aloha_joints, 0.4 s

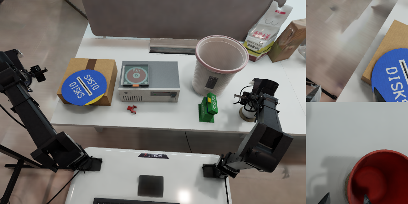R joints -26 77 51 -22 -3 -8, 331 -461 129, 59 -26 -76, -33 -94 6, 29. L joints 45 67 80 -54 12 10, 255 511 306, 64 38 -67, 51 -86 0, 57. Camera -186 -9 864, 54 3 -84, 6 -100 1
[0.788, 1.163, 1.398, -0.950, 0.216, 0.171, 0.64, -0.457, 1.340, 0.883, -0.383, -0.049, -0.134, 0.33]

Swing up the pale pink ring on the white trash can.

[0.788, 1.163, 1.398, -0.950, 0.216, 0.171, 0.64, -0.529, 1.277, 0.936, -0.440, -0.276, -0.521, 0.34]
